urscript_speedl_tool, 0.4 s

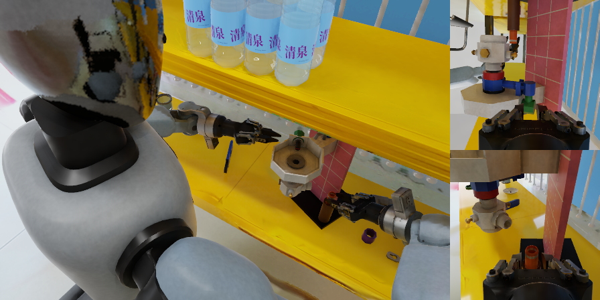R 306 803 599, -50 50 71, 82 1 57, 34. L 148 694 731, 89 -15 -43, 44 1 90, 21. Camera 924, 0 71 70, 100 0 0

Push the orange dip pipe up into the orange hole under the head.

speedl(in_tool([-0.001, -0.001, 0.007, 0.01, 0.00, -0.01]), a=5) # right
rq_move(220) # right
speedl(in_tool([0.000, 0.000, 0.000, 0.00, 0.00, 0.00]), a=5) # left
rq_move(205) # left
